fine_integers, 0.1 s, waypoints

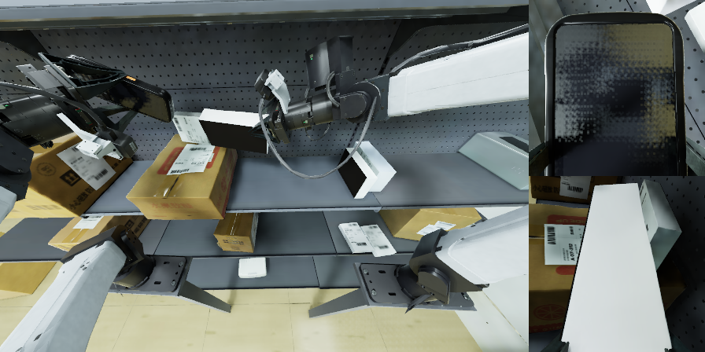R 277 43 245, 26 90 -36, 95 -17 25, 40. L 215 278 337, 85 -53 4, 30 42 -85, 71. Camera -79 3 417, 71 4 -70, 4 -100 -2
27684,4334,24451,-15673,-15607,-13308,3957,21463,27835,33742,-3878,16254,-12368,7095

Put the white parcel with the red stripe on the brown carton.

28887,8521,24082,-16922,-13599,-11785,2296,21618,27987,33676,-4101,16323,-12420,4956
